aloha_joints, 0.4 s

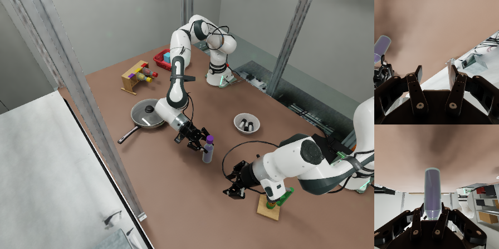R joints -3 51 41 -91 56 130 57, 546 6 173, -26 90 -34, -96 -27 1, 51. L joints -6 14 -15 -103 -21 141 -132, 676 244 319, 30 -41 -86, 81 59 1, 59. Camera 1019 443 1100, -39 -52 -76, -80 61 0
[-0.098, 0.251, -0.268, -1.804, -0.361, 2.468, -2.300, 0.66, -0.058, 0.889, 0.710, -1.593, 0.975, 2.269, 1.001, 0.58]

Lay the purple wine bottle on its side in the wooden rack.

[-0.098, 0.251, -0.268, -1.804, -0.361, 2.468, -2.300, 0.65, -0.081, 0.694, 0.651, -1.712, 0.892, 2.251, 1.100, 0.12]
